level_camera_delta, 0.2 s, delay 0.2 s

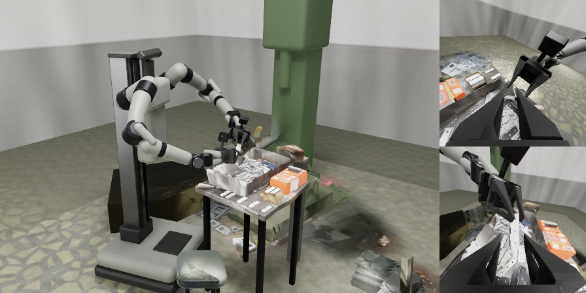R 69 658 1714, 55 14 82, 83 -12 -54, 42. L 92 630 1746, -7 27 -96, -98 -21 1, 22. Camera 832, 0 34 94, 100 0 0

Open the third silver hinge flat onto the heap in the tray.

R503495497506474514483 L499498497494527484478
